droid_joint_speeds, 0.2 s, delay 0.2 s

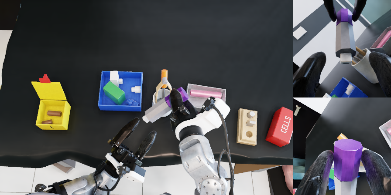R joints -15 -15 -1 -29 91 40 -54, 337 -82 165, 85 32 -43, -12 -67 -73, 33. L joints -4 16 -52 9 40 -5 45, 257 -13 114, 87 -43 24, -12 -67 -74, 53. Camera 91 -61 740, 37 9 -92, 24 -97 0

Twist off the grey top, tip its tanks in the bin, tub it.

[0.00, 0.00, 0.00, 0.00, 0.00, 0.00, 0.00, 0.68, -0.24, -0.13, 0.06, 0.21, -0.09, -0.01, -0.08, 0.22]
